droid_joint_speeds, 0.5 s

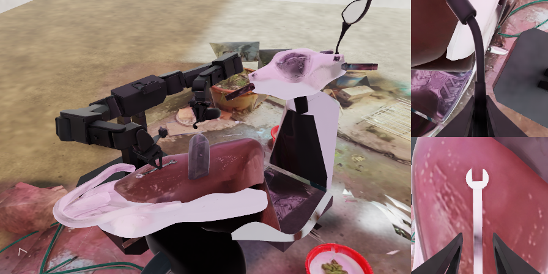R joints -120 46 112 -63 -102 76 69, 610 -290 886, 18 31 -93, 98 -1 19, 39. L joints 112 -62 -94 145 100 18 -67, 378 154 792, 29 -34 -89, -89 -44 -13, 14. Torso joints 229. Base. Camera 1514 -921 1757, -59 58 -56, 70 71 0

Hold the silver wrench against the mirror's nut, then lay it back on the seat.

[-0.42, 0.07, 0.26, -0.05, -0.25, 0.01, 0.20, 0.60, -0.54, -0.61, -0.35, -0.07, -0.81, -0.61, 0.27, 1.00, 0.000, 0.000, 0.000, 0.003]
